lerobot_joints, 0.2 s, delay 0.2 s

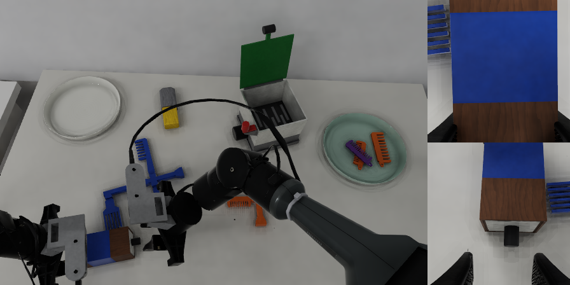R joints 42 129 -100 49 55 -91, 247 159 68, -19 59 -79, 96 29 -1, 41. L joints 13 85 -31 -32 42 115, 214 301 33, 9 -28 -95, -96 -27 -1, 52. Camera 89 31 688, 50 4 -86, 7 -100 0
{"right_j1.pos": 41.9, "right_j2.pos": 129.4, "right_j3.pos": -99.5, "right_j4.pos": 48.8, "right_j5.pos": 54.7, "right_j6.pos": -91.2, "right_grip.pos": 44, "left_j1.pos": 12.8, "left_j2.pos": 85.2, "left_j3.pos": -30.8, "left_j4.pos": -32.4, "left_j5.pos": 41.8, "left_j6.pos": 114.6, "left_grip.pos": 55}

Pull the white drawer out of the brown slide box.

{"right_j1.pos": 43.6, "right_j2.pos": 131.4, "right_j3.pos": -102.5, "right_j4.pos": 46.8, "right_j5.pos": 52.9, "right_j6.pos": -88.4, "right_grip.pos": 45, "left_j1.pos": 12.8, "left_j2.pos": 85.2, "left_j3.pos": -30.8, "left_j4.pos": -32.4, "left_j5.pos": 41.8, "left_j6.pos": 114.6, "left_grip.pos": 12}
